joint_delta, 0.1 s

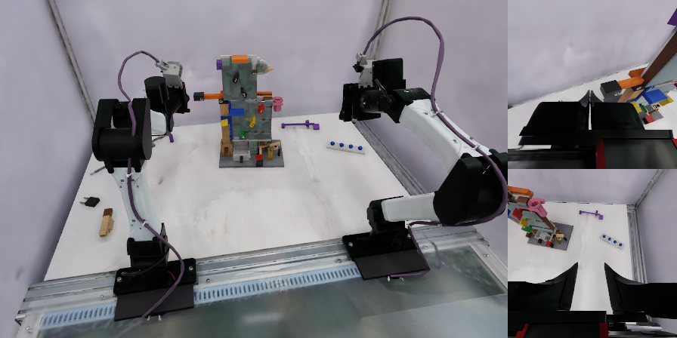R joints 3 49 54 -32 0 0, 288 -291 270, 90 4 -44, 4 -100 0, 54. L joints -7 97 60 38 17 0, 513 195 257, 92 -40 2, -40 -92 0, 0. Camera -472 137 727, 76 -14 -63, -17 -98 0

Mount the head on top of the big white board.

R500500500500500500499 L492498500499492500500
